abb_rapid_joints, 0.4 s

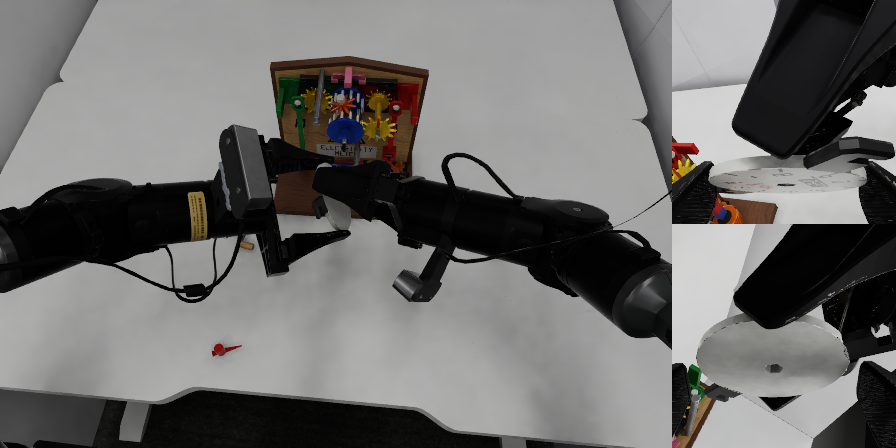R joints 21 85 -48 -80 -48 -60, 298 -24 281, 33 91 -25, -36 36 86, 88. L joints -31 84 -48 73 -35 -39, 293 -7 273, 38 -88 -29, -91 -30 -29, 75. Camera 16 -43 702, 50 5 -87, 10 -99 0
T_ROB_R: MoveAbsJ [21.1,85.3,-47.9,-79.9,-48.0,-60.3], vmax, fine, tool0;
T_ROB_R: g_MoveTo 88.4;
T_ROB_L: MoveAbsJ [-30.7,84.2,-48.4,72.8,-34.7,-38.7], vmax, fine, tool0;
T_ROB_L: g_MoveTo 75.3;

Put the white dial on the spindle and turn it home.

T_ROB_R: MoveAbsJ [19.2,84.2,-46.8,-80.5,-49.0,-58.8], vmax, fine, tool0;
T_ROB_R: g_MoveTo 90.2;
T_ROB_L: g_MoveTo 34.6;
